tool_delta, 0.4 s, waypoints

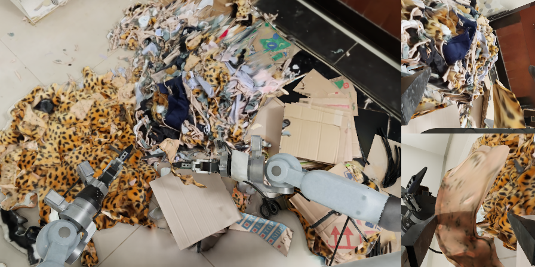R -65 939 288, -96 24 13, 27 91 30, 79. L -210 923 319, 42 31 85, 45 -89 10, 101. Camera 1181, 0 93 38, 100 0 0

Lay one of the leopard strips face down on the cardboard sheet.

R432520475480479450485 L582442502528491549501
